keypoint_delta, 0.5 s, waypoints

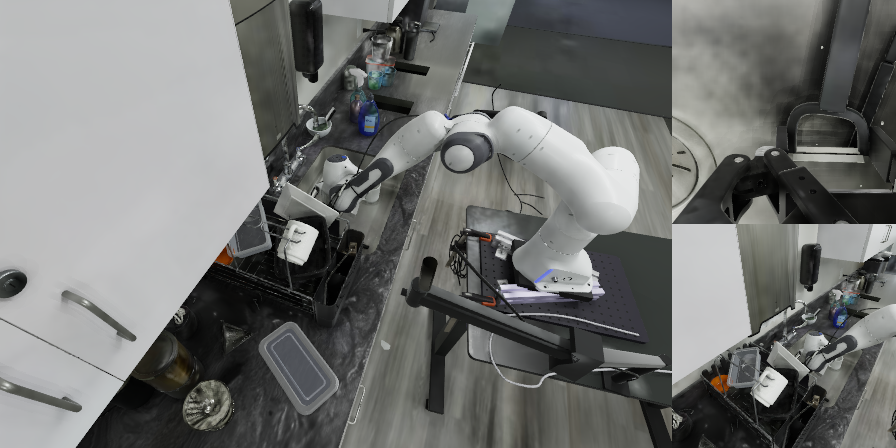R -26 1040 812, -8 98 -16, -23 -18 -96, 60. Camera 1067, 0 77 63, 100 0 0

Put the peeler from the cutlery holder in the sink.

R500498499504502516497497487
